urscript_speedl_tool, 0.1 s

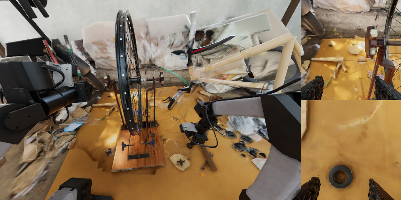R 211 501 363, -36 93 3, 2 -2 100, 54. L -281 156 372, -7 19 98, 100 0 7, 57. Camera 556, -2 52 85, 100 4 0

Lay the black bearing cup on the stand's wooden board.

speedl(in_tool([-0.010, 0.006, 0.017, -0.02, -0.01, 0.01]), a=5) # right
rq_move(108) # right
speedl(in_tool([0.000, 0.000, 0.000, 0.00, 0.00, 0.00]), a=5) # left
rq_move(102) # left
